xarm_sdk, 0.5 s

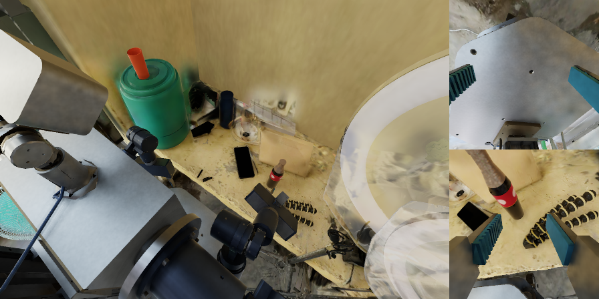R 346 -285 752, 72 4 -69, -13 -97 -20, 47. L 164 174 552, -10 -24 -97, 43 -89 17, 91. Camera 38 -279 1427, 43 33 -84, 60 -80 0
right.set_servo_cartesian([345.7, -285.2, 751.9, -164.1, -44.1, -18.8])
right.set_gripper_position(430)
left.set_servo_cartesian([163.7, 174.3, 551.5, 169.9, 10.9, 23.8])
left.set_gripper_position(845)

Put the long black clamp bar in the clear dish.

right.set_servo_cartesian([345.7, -285.3, 751.9, -164.1, -44.2, -18.8])
right.set_gripper_position(418)
left.set_servo_cartesian([271.9, 152.4, 650.1, 156.4, -5.3, 23.7])
